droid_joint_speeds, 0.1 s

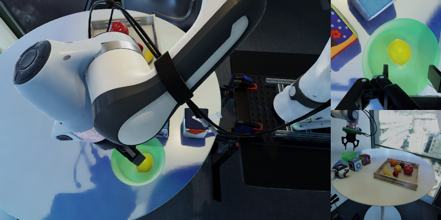R joints -5 31 31 -94 -6 109 -23, 556 260 129, -28 5 -96, -74 62 25, 63. Camera 465 406 676, 2 -45 -89, -100 -7 1

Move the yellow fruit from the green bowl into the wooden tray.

[-0.09, -0.05, 0.05, -0.28, 0.00, 0.32, -0.59, 0.28]
